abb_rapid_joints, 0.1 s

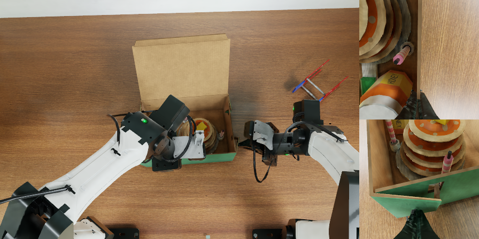R joints -5 88 38 -32 -54 -79, 250 -134 70, 15 79 -59, 98 -19 -2, 0. L joints -38 87 59 -54 9 48, 212 54 91, 2 -22 -98, -100 -7 0, 2. Camera 17 12 867, 36 3 -93, 0 -100 -3
T_ROB_R: MoveAbsJ [-5.1,88.0,38.1,-32.0,-53.8,-79.3], vmax, fine, tool0;
T_ROB_R: g_MoveTo 0.0;
T_ROB_L: MoveAbsJ [-37.7,87.5,59.4,-53.7,9.5,48.4], vmax, fine, tool0;
T_ROB_L: g_MoveTo 2.5;

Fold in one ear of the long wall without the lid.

T_ROB_R: MoveAbsJ [-2.6,87.4,38.5,-29.9,-54.2,-76.7], vmax, fine, tool0;
T_ROB_L: g_MoveTo 0.0;
